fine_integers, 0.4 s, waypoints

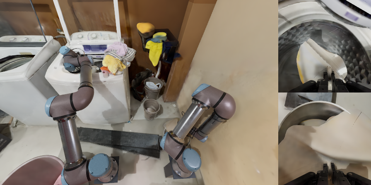R 353 -458 264, 0 0 -100, 100 -4 0, 9. L 860 528 775, 46 -27 -85, 16 -91 38, 9. Camera -122 58 1420, 68 -4 -73, -5 -100 1
35331,-45787,26439,22639,21761,-59,932,86037,52817,77480,27076,3527,6236,888

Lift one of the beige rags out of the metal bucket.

35335,-45792,26434,22640,21762,-60,14,86112,52835,77385,27067,3573,6199,516
